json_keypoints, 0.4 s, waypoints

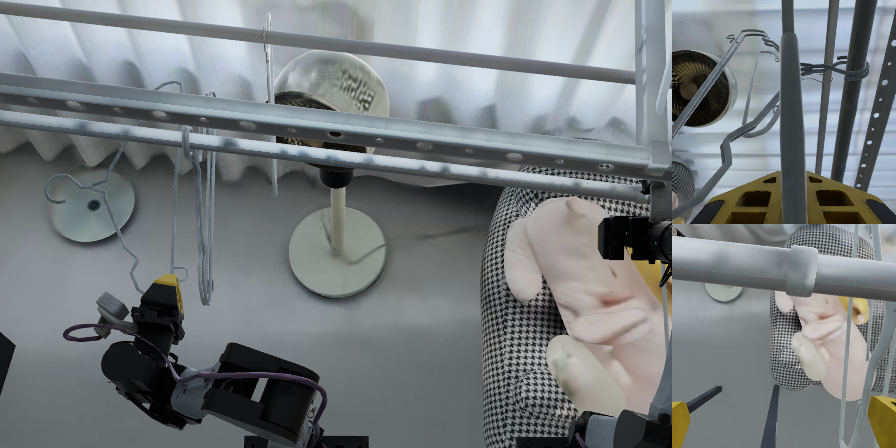R 274 -277 318, 48 0 -88, 1 -100 1, 94. L 245 445 200, 98 -18 -1, 1 1 100, 6. Camera -248 179 1445, 43 0 -90, 1 -100 0
{"right": {"points": [216.9, -276.2, 423.6, 273.8, -219.6, 317.6, 274.7, -333.9, 318.8]}, "left": {"points": [126.7, 466.7, 201.5, 245.0, 445.3, 213.0, 244.6, 445.1, 187.4]}}

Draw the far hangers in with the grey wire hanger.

{"right": {"points": [216.9, -276.1, 423.7, 273.8, -219.5, 317.7, 274.8, -333.9, 318.8]}, "left": {"points": [125.6, 480.3, 198.8, 244.9, 466.4, 206.9, 244.5, 466.0, 186.9]}}
